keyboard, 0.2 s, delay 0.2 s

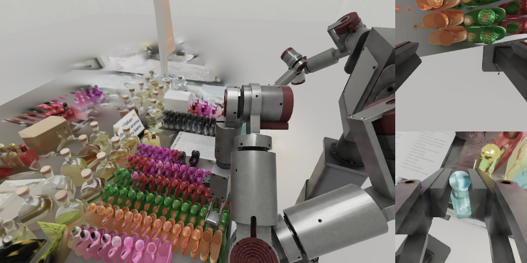R 246 605 929, -64 76 -6, -9 0 100, 17. L 65 533 330, 2 100 1, 42 -1 91, 82. Camera 715, 0 60 80, 100 0 0

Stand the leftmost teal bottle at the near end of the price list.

R> d1 r21 x17
